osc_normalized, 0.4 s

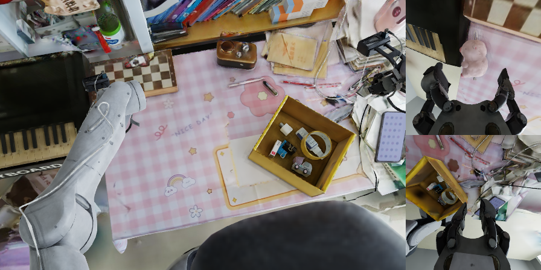R 458 -461 242, 25 6 -97, 26 -97 1, 29. L 572 264 81, 20 34 -92, 27 -92 -28, 112. Camera 191 51 1032, 28 -6 -96, -20 -98 0

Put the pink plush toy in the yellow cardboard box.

[0.000, 0.000, 0.000, 0.000, 0.000, 0.000, 0.51, -0.004, -0.005, -0.220, -0.007, 0.012, -0.004, -0.21]
